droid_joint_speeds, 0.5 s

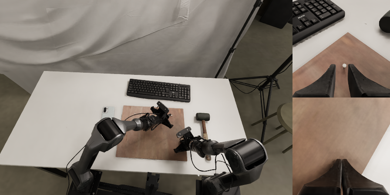R joints 33 92 -14 -8 -12 3, 222 -185 21, 41 24 -88, 50 -86 0, 0. L joints -42 123 -68 2 -16 -4, 371 -102 70, 57 -59 -57, -72 -69 0, 16. Camera -104 15 946, 56 2 -83, 5 -100 1

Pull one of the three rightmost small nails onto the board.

[-0.01, 0.00, 0.00, -0.08, -0.01, 0.06, 1.00, -0.01, 0.11, -0.16, 0.05, 0.05, -0.05, 0.84]
